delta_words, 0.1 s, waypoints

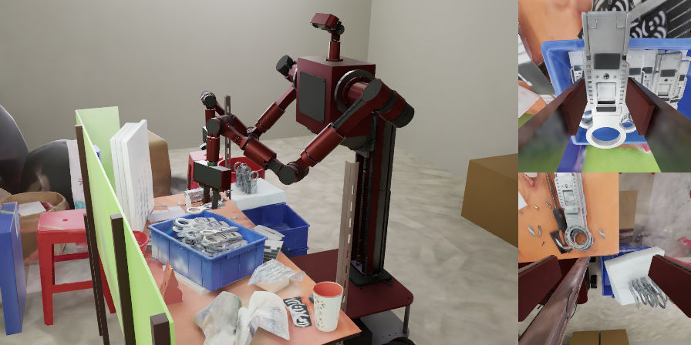R -225 751 2229, -1 100 2, -34 -2 94, 92. L -177 725 1653, -7 99 -9, 72 -1 -70, 38. Camera 917, 0 34 94, 100 0 0

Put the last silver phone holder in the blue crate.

R right 0 L left 19 up 2 near 34 ccw 1 tipleft 1 close 12
